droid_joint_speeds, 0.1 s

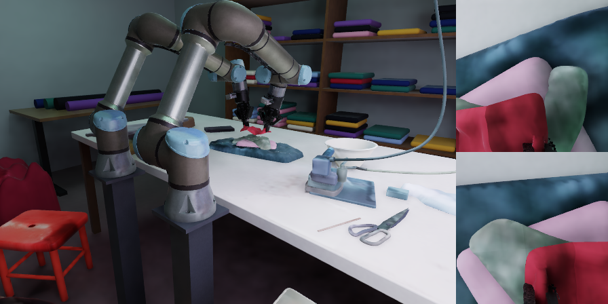R joints 92 -60 85 -115 -75 -1, 659 -4 121, -2 26 -97, -6 96 26, 10. L joints 75 -62 89 -119 -106 -7, 653 121 123, -4 -26 -96, 13 96 -26, 9. Camera -490 -863 432, 69 67 -29, 70 -72 0

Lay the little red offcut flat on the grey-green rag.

[-0.01, 0.02, 0.05, -0.07, 0.00, -0.01, 1.00, 0.00, 0.03, 0.03, -0.07, 0.00, 0.00, 1.00]
